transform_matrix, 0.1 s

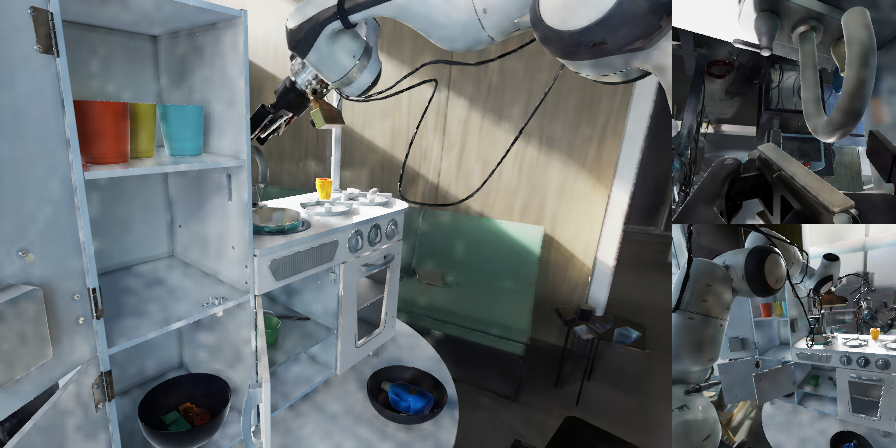R 825 34 617, 61 36 -71, -49 87 2, 65. Camera 56 490 677, 71 -66 -26, -67 -74 4
matrix: -0.623 -0.494 0.607 0.825 -0.341 0.870 0.357 0.034 -0.704 0.016 -0.710 0.617; gripper: 0.065

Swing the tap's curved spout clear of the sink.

matrix: -0.620 -0.481 0.620 0.833 -0.338 0.877 0.342 0.013 -0.708 0.003 -0.706 0.595; gripper: 0.066
